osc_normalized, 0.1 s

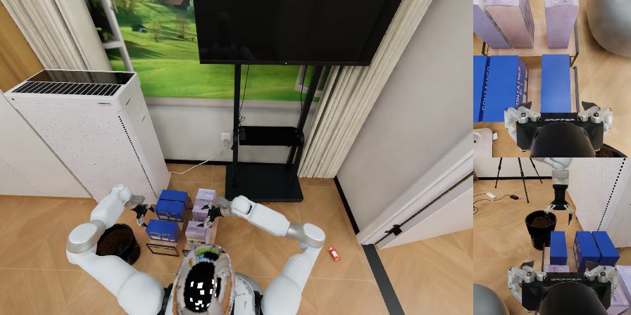R 439 155 521, 4 78 -62, 100 -4 0, 102. L 475 487 372, -2 -30 -95, -100 5 0, 101. Camera -103 -58 1593, 70 2 -72, 6 -100 3

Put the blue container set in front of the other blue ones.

done
